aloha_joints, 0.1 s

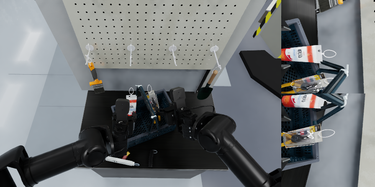R joints -21 -35 35 -103 -60 46 -26, 535 -120 206, 69 29 -66, 38 -92 -1, 63. L joints -41 34 -76 -104 83 14 67, 502 55 209, 77 -4 -64, -5 -100 0, 62. Camera 155 -6 950, 52 -1 -86, -2 -100 0
[-0.720, 0.590, -1.328, -1.821, 1.440, 0.239, 1.163, 0.57, -0.364, -0.607, 0.619, -1.806, -1.053, 0.807, -0.452, 0.58]

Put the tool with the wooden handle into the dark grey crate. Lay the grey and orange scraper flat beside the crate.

[-0.736, 0.751, -1.286, -1.966, 1.499, 0.264, 1.149, 0.58, -0.337, -0.728, 0.522, -1.916, -1.158, 0.863, -0.456, 0.58]
